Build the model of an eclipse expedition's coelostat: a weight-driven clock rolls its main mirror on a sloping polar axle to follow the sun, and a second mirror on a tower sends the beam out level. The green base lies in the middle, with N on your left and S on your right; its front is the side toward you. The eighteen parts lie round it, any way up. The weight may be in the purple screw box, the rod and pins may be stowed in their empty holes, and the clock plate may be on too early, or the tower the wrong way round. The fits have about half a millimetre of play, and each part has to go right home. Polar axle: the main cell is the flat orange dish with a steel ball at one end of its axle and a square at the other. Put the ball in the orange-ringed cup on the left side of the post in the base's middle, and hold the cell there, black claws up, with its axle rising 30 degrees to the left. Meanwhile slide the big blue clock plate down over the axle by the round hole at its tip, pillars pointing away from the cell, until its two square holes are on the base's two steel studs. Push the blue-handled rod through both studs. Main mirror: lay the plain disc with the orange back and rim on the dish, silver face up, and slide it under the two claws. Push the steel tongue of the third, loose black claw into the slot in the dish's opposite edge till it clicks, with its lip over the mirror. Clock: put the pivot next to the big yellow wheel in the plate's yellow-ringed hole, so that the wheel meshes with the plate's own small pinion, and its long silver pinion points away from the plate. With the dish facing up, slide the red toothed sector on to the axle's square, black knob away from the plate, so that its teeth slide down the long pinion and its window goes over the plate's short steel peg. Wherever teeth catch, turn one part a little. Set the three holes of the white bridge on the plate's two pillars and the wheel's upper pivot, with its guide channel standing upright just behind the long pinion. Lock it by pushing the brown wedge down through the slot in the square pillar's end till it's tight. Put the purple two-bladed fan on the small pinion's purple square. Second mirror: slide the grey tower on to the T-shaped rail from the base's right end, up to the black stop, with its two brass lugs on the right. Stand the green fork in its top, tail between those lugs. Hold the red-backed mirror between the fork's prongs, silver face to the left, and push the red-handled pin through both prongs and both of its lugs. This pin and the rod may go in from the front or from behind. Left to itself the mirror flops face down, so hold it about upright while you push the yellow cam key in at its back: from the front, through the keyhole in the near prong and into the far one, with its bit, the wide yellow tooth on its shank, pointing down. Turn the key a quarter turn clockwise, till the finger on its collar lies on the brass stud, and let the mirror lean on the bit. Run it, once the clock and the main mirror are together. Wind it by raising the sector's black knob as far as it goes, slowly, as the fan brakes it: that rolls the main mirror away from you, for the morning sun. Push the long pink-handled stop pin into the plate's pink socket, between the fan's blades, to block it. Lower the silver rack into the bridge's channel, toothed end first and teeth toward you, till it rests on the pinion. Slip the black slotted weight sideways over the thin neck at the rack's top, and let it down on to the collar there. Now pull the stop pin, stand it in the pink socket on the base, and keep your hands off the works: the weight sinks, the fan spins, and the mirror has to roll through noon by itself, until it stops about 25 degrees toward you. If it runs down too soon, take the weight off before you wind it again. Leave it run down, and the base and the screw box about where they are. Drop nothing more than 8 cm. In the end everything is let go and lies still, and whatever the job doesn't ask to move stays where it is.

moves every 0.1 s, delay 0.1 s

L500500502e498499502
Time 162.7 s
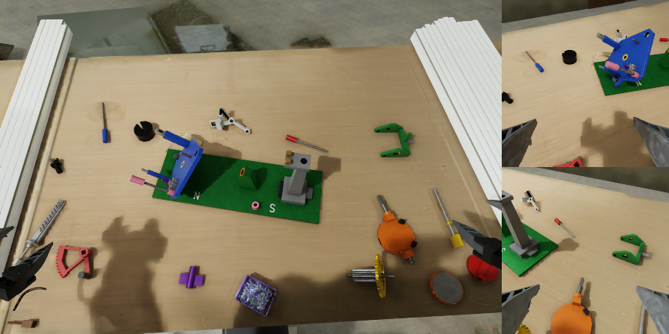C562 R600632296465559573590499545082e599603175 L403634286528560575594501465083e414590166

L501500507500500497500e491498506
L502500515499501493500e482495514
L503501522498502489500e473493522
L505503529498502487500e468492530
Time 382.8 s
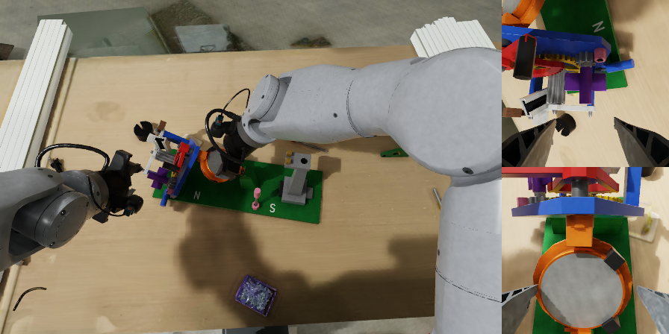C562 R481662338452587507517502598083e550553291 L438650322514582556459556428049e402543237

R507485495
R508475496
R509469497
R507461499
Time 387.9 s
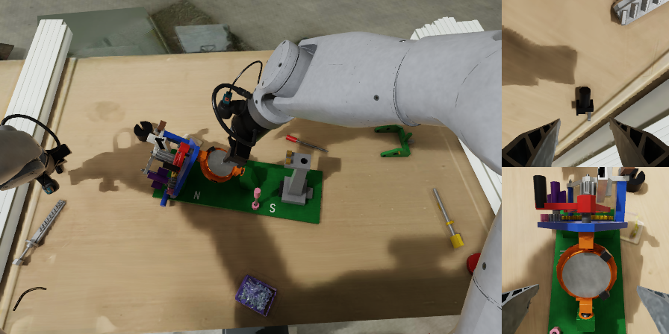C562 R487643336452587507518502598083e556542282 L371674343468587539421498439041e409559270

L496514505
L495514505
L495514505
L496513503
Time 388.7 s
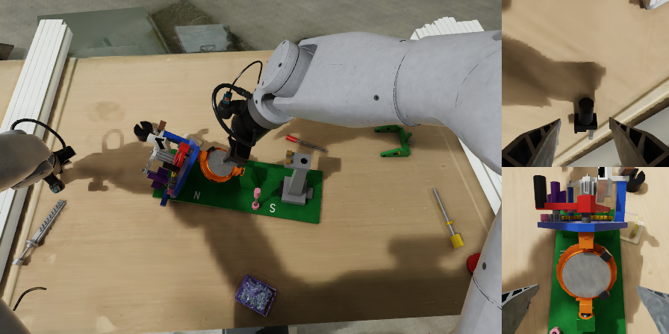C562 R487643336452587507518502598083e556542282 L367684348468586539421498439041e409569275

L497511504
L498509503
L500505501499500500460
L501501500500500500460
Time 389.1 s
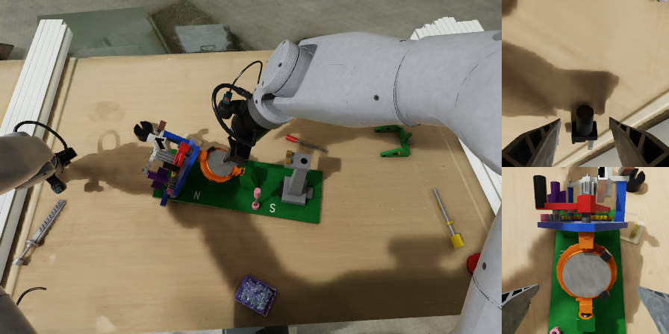C562 R487643336452587507518502598083e556542282 L366687349468587539421498439034e409573276

L500500500500500500474
L500501500500500500487
L500501500500500500487
L500501499500500500487
L500489499
L500478500
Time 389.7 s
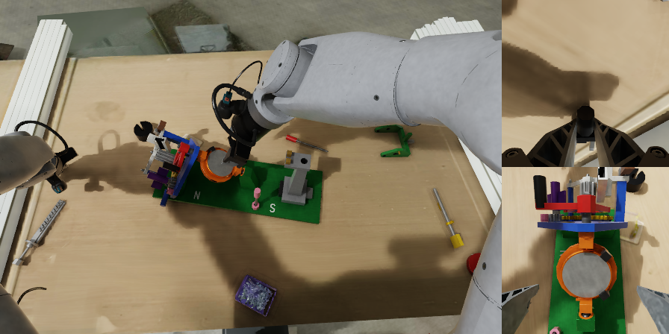C562 R487643336452587507518502598083e556542282 L367687349468587538421498439013e409572276

L498470501
L499471500
L499482499
L499494500
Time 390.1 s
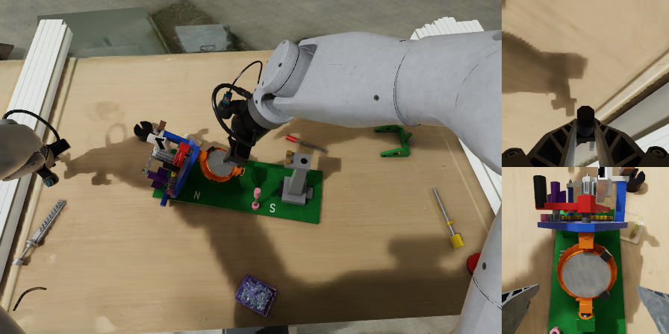C562 R487643336452587507518502598083e556542282 L367677349468587539421498439013e409566274

L498501498
L498501498
L499501498
L499501498
L499501498
L498500498
L498500499
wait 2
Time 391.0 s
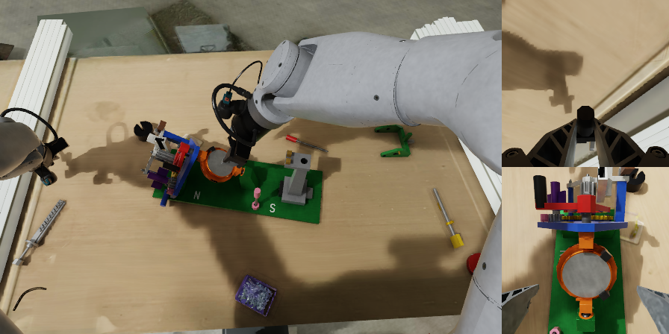C562 R487643336452587507518502598083e556542282 L366676349468587539421498439013e409564273

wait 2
L505499501500501499490e501498500
L519494505501505496490e503492499
L539486510502510492490e507482497
L557477511503514488490e511474494
L570469507504517485490e514467491
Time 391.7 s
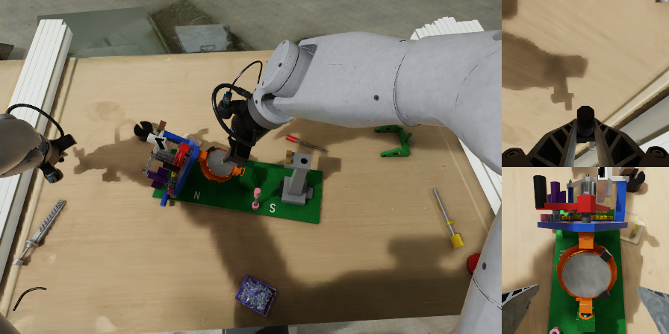C562 R487643336452587507518502598083e556542282 L377673351480588543416506447013e411560272

L578461499503519483490e517462486
L582455489502519482490e520459482
L582449480503517480490e521458476
L578446469502516480490e522458471
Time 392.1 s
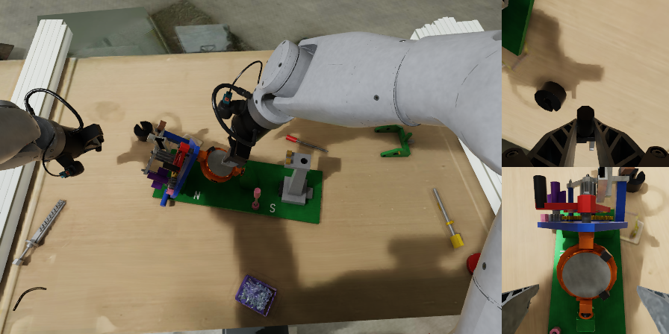C562 R487643336452587507518502598083e556542282 L410658349516587547410532471013e418545266

L572445461501514480490e523461467
L565445458501511480490e523465465
L556448457501508482490e521470464
L546454460501506484490e519476465
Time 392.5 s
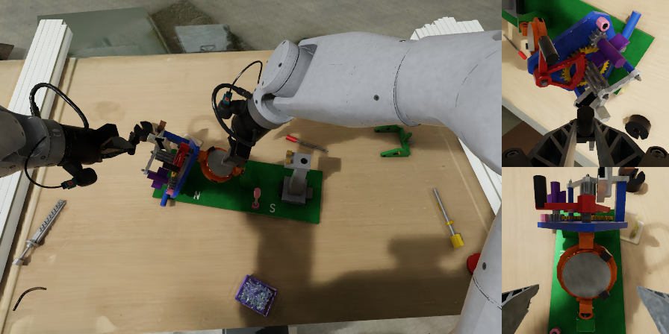C562 R487643336452587507518502598083e556542282 L440636334549576542420558488013e426531254

L537461467501504486490e516482470
L526471475501502489490e512488477
L515482485501501494490e508493486
L505493493e504497494
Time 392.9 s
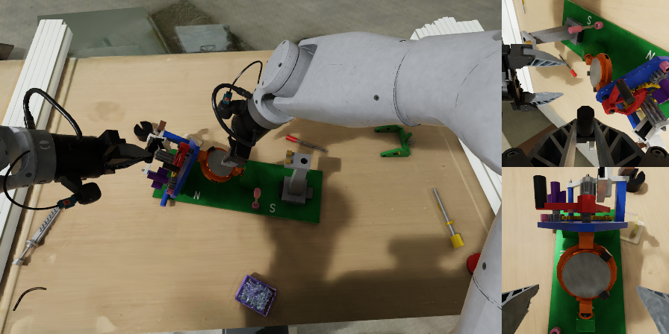C562 R487643336452587507518502598083e556542282 L454622322564565540431572492013e432524244

L501498498
hold
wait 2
L503505498499502499490e495503503
L511521495498505498490e484510512
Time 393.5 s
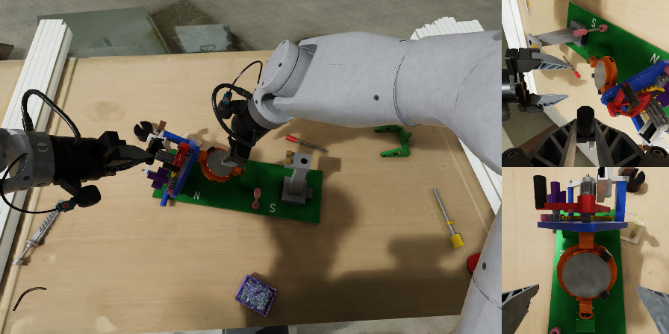C562 R487643336452587507518502598083e556542282 L454621320565565539432573493013e431525243

L522540491496509496490e470521523
L531553486496512494490e458534531
L537557484498512491490e450547532
L539555484500510489490e446558527
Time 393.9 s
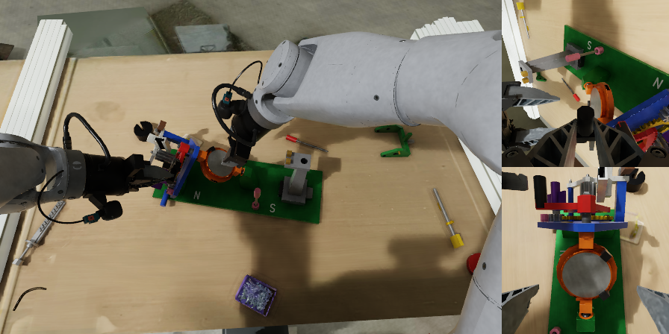C562 R487643336452587507518502598083e556542282 L463638316573563528435576500013e420534251

L535549487502506488490e447565518
L528540493505501488490e452567507
L518532498506496489490e460563496
L508525502506493492490e469554489
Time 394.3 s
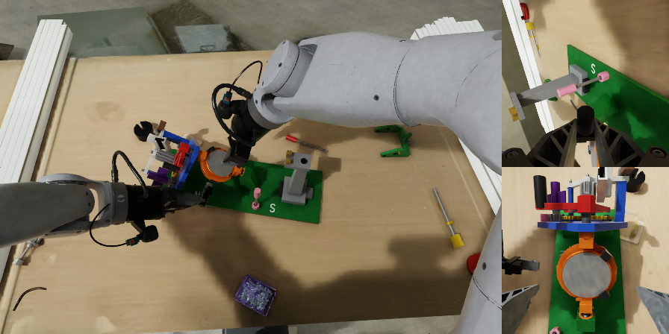C562 R487643336452587507518502598083e556542282 L475656312583551525446584509013e401557257

L501519504505492495490e478540486
L498511503503494497490e487525490
L499504502501498498490e495511495
hold
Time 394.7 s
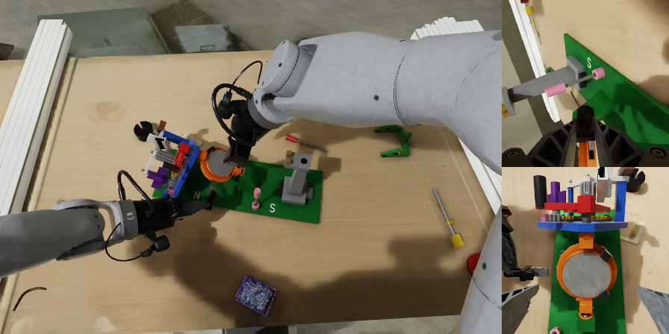C562 R487643336452587507518502598083e556542282 L476663312583544534450586510013e392571253

hold
hold
hold
R510498491494502500500e499494495
R531487472483509500500e496480480
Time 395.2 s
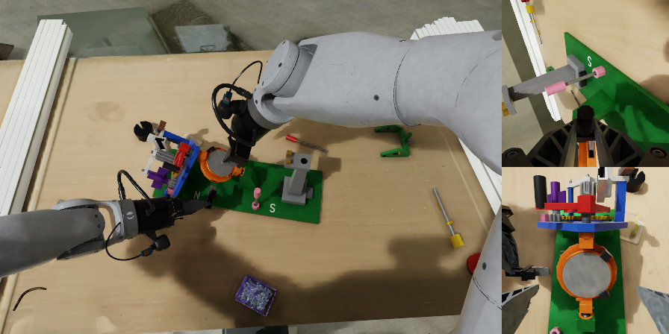C562 R487643335451587505518504598083e556540281 L476663313583543534451587510013e392572253

R544473464477516501500e494469467
R536469475483515501500e494472469
R518483492495507500500e496486483
R506496499
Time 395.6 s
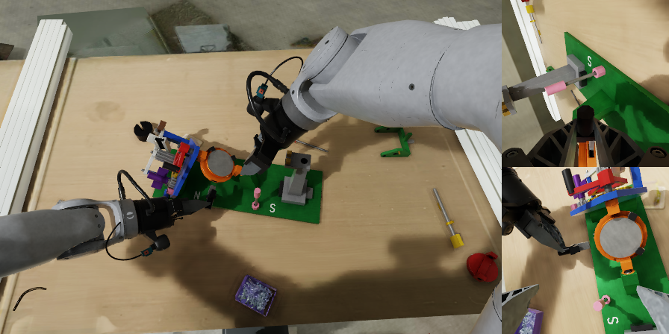C562 R499635324448585491534529590083e554533273 L476663313583543534451587510013e392572253

hold
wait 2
L500500501
L500500502
L501500503
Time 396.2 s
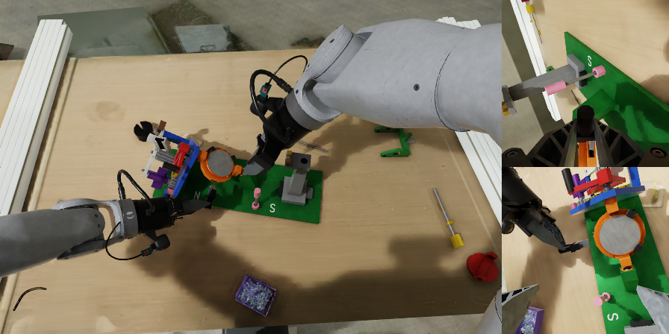C562 R500634324449585492534529589083e554532272 L476663313583543534451587510013e392572253

L501500504500499500490
L501500504
L501500504
L500500503
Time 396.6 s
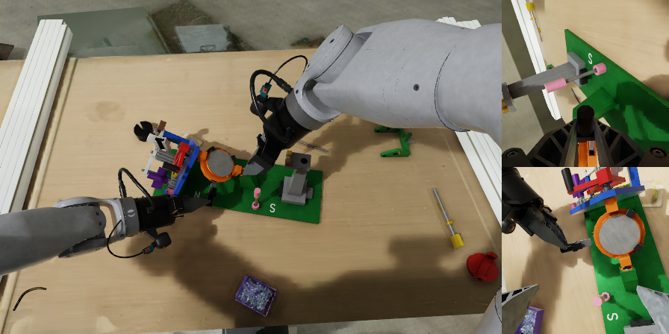C562 R500634324449585492534529589083e554532272 L476663314583543535451587510013e392572254

hold
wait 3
L500501500
hold
hold
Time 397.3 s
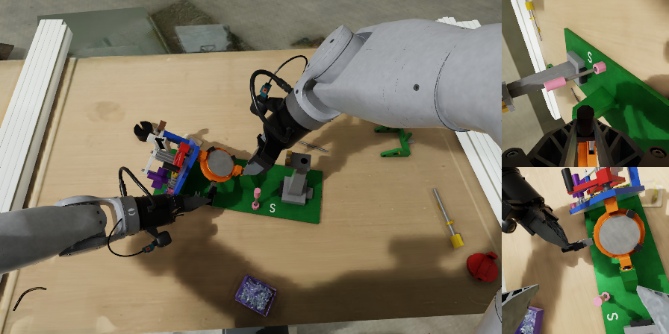C562 R500634324449586492534529589083e554532272 L476663315583543535451587510013e393572254

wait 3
L501500502
L501500503
L501500503
L501500503
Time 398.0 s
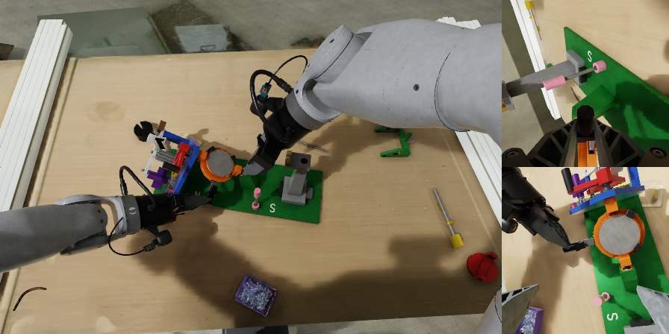C562 R500634324449586492534529589083e554532272 L477663316583543535451587510013e393572255

L501500504
L501500504
L501500503
L501500502
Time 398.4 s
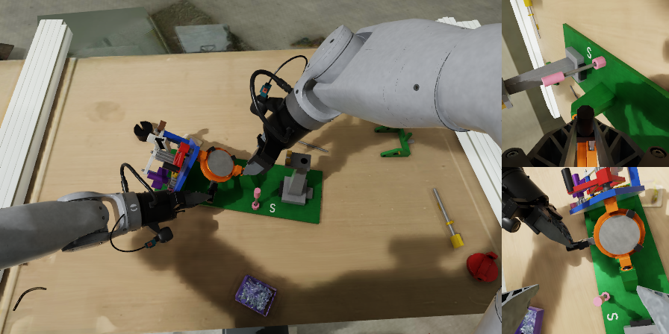C562 R500634324449586492534529589083e554532272 L477663317583543535451586510013e394572256

hold
L501500502
L501500503
L501500503
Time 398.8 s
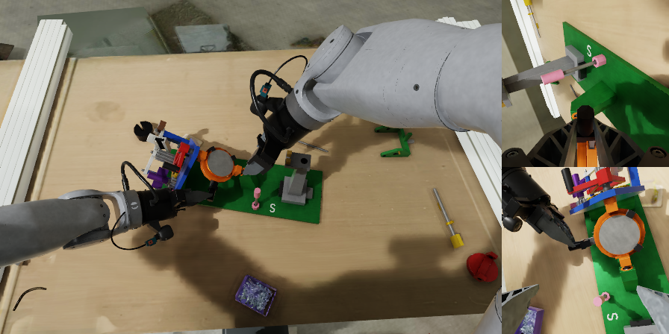C562 R500634324449586492534529589083e554532272 L477663318583543535451587510013e394572257

L501500502
L501500502
L501500503
L501500503
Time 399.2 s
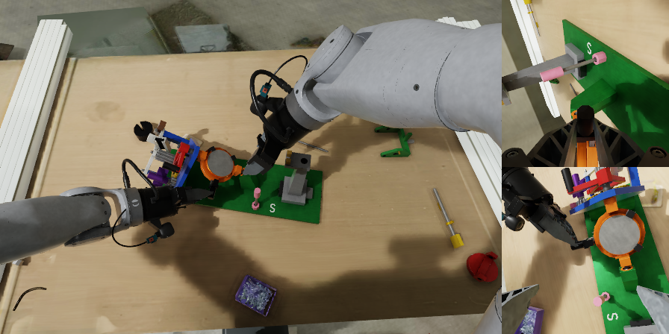C562 R500634324449586492534529589083e554532272 L477663320583543535451587510013e395573258

L501500503
L501500503
L501500503
L501500502
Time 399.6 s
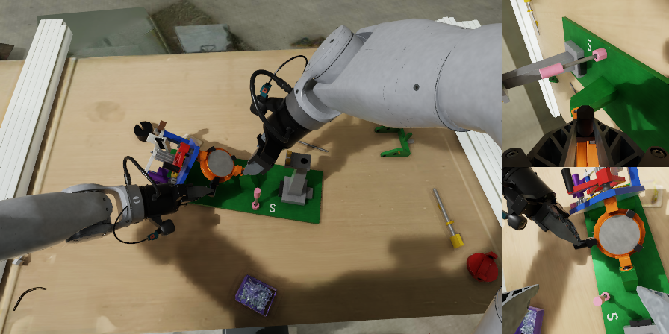C562 R500634324449586492534529589083e554532272 L478663321583543535451587510013e395573259

L501500503
L501500503
L500500500
L500500500
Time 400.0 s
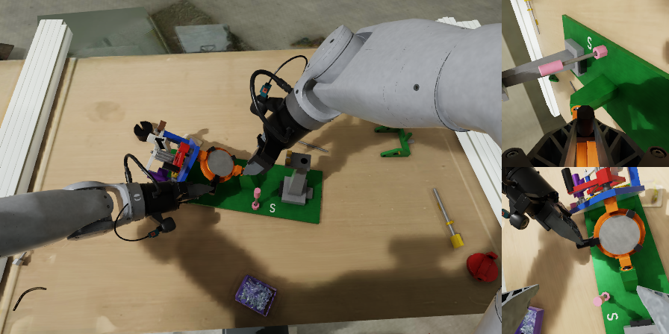C562 R500634324449586492534529589083e554532272 L478663322583543535451587510013e396573260

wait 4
L500500500500500500515
L500500500500500500515
L495498498500500500512
L490495495
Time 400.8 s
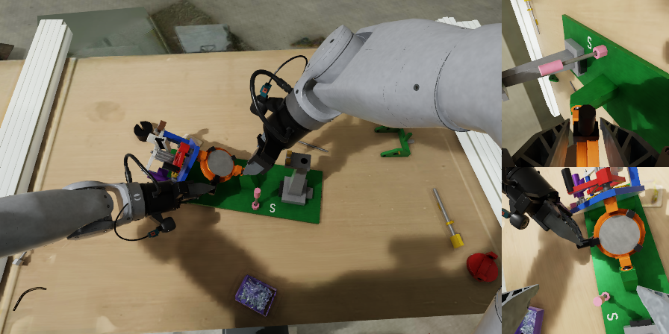C562 R500634324449586492534529589083e554532272 L478663322583543535451587510026e396573260

L492495496
L492495497
L491495496
L492496497
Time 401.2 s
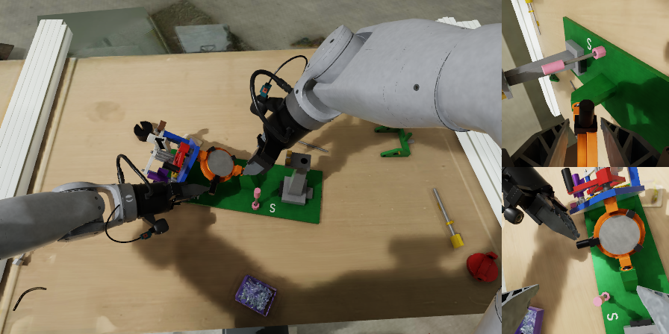C562 R500634324449586492534529589083e554532272 L474661321583543535451587510026e394572256

L489490495500500500518
L484485492500500500518
L481482494501499500515
L482482494501499500506
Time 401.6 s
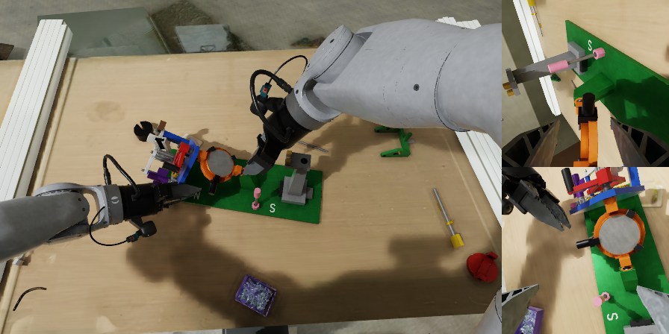C562 R500634324449586492534529589083e554532272 L469657318583544534451586509045e391570250

L490488497
L497495500
hold
hold
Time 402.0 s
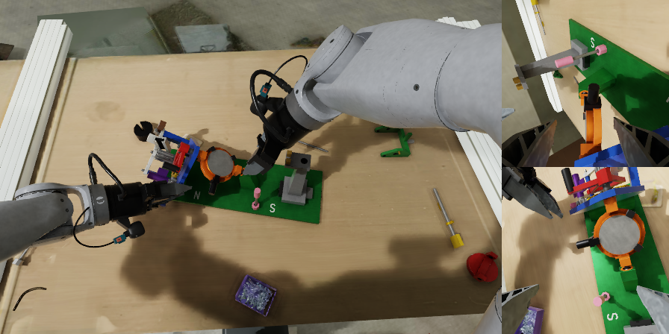C562 R500634324449586492534529589083e554531271 L465653317583543536451586510048e390569244

hold
R510480498501495495500
R520460496501490490500
R523447501504489489500
R523447500504489489500
R523448499504489489500
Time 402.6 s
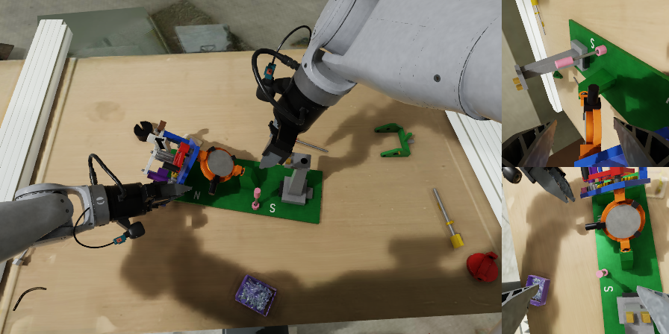C562 R508620321462591486525525594083e552527264 L465654317583543535451586510048e390569244

R523448500504488489500
R513468501503493493500
R503488503502499498500
hold
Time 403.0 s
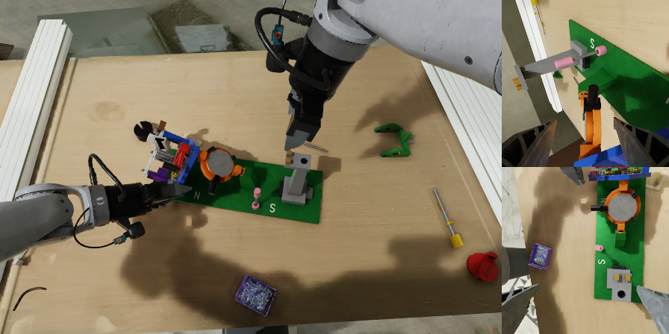C562 R515604321475596486516518597083e550523258 L465654317583543535451586510048e390569244

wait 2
R501501499500499499500e501500500
R505506496500497498500e503500499
R509512492500494496500e505499499
R514518488500492493500e508499499
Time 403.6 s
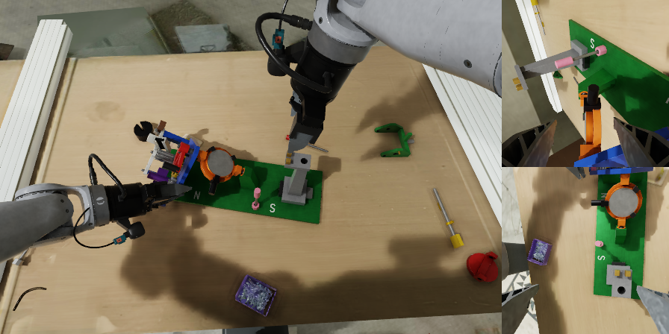C562 R517606320479597485514518597083e550523258 L465654317583543535451586510048e390569244

R517521485501488491500e511499499
R520524483502485490500e513499498
R521525482502482490500e515499498
R521524482503478490500e516500499
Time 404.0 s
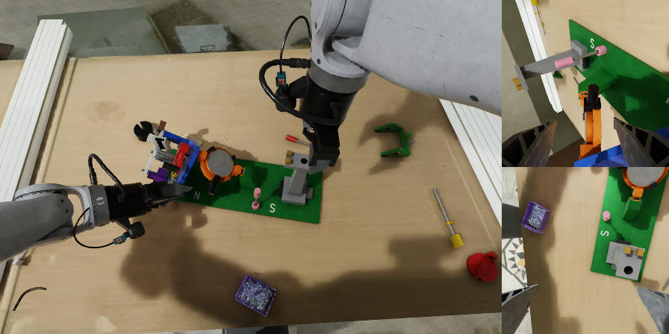C562 R526615315496599486498514599083e554523257 L465654317583543535451586510048e390569244

R518523484504475490500e517500498
R515521486505473491500e518501498
R511519488506471492500e519501498
R507516491507469493500e519502498
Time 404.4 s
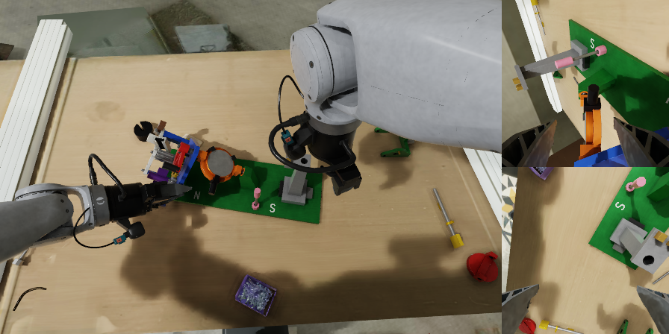C562 R534624310516599495464510593083e561523256 L465654317583543535451586510048e390569244

R501514493507468494500e519502498
R495511494507467496500e518502498
R489509495508468497500e518503497
R485506495508469498500e517503497
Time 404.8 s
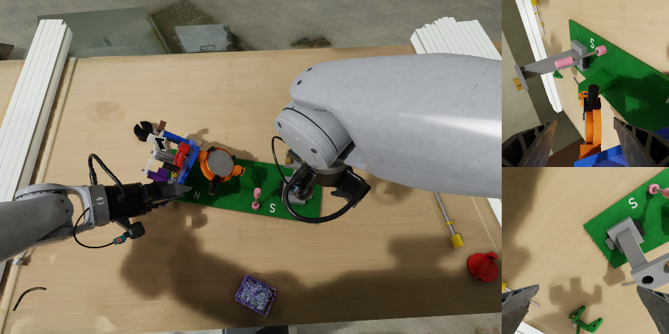C562 R535630309523596516427506568083e568524255 L465654317583543535451586510048e390569244

R483504494507471499500e516503496
R482502493507474500500e515503496
R482501493506477501500e513502496
R484500492505481501500e510502497
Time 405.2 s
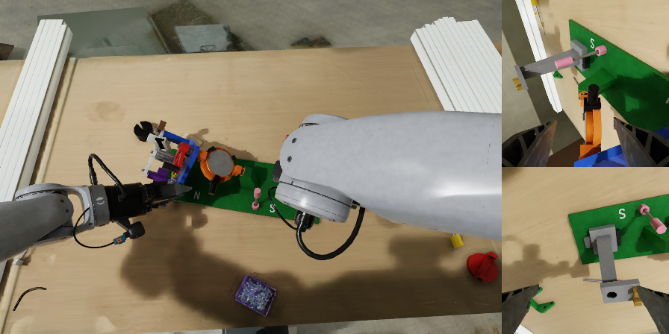C562 R529631307514593535406502535083e573525254 L465654317583543535451586510048e390569244

R488500494504486500500e508502498
R492500496502491500500e505501499
R496500498500496501500e502501500
R498500499
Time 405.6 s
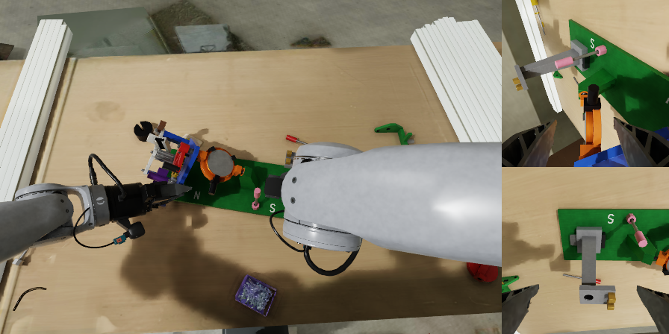C562 R525631306508591541402500518083e575525254 L465654317583543535451586510049e390569244

hold
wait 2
R500509505500501500500e494501507
R500531517499503501500e479505526
R503559529498503500500e463514547
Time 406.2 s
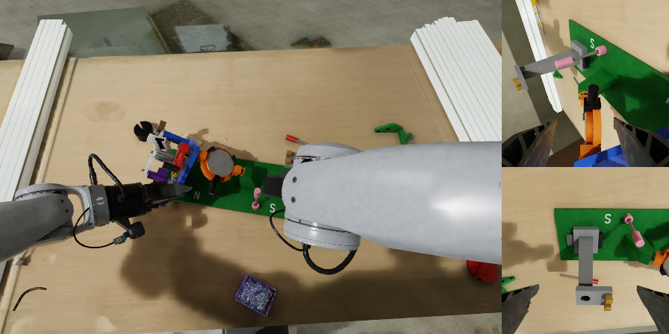C562 R524633308506591541402498518083e573527256 L465654317583543535451586510049e390569244

R509577531e454524557
R512576523498499497500e455529553
R510555512499497496500e468524535
R506526502499498497500e485513516
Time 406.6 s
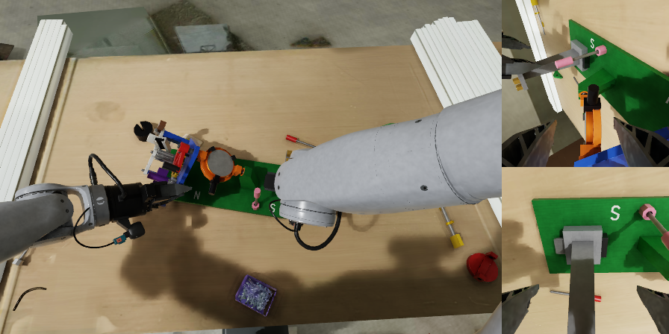C562 R526658319507591541402499519083e560533273 L465654317583543535451586510049e390569244

R502508499
hold
hold
hold
R500506503500500500483
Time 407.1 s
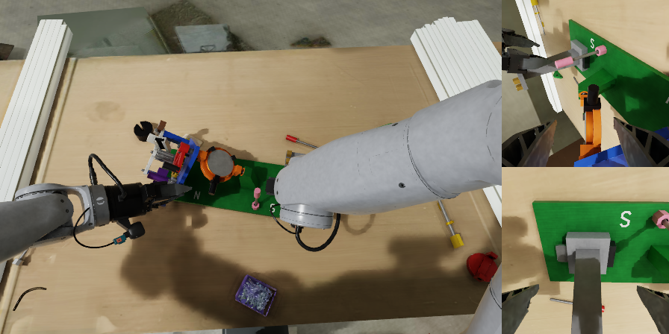C562 R527663319508591541402500518083e556536277 L465654317583543535451586510049e390569244

R500511505500500500483
R501514505500500500474
R501514504500500500483
R501509502499500500490
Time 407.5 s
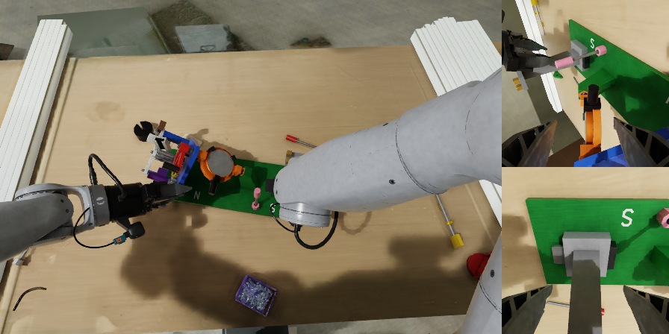C562 R527666321507591541402500518056e555539280 L465654317583543535451586510049e390569244

R501508502499500500489
R501509504500500500490
R501509503500500500494
R500509503
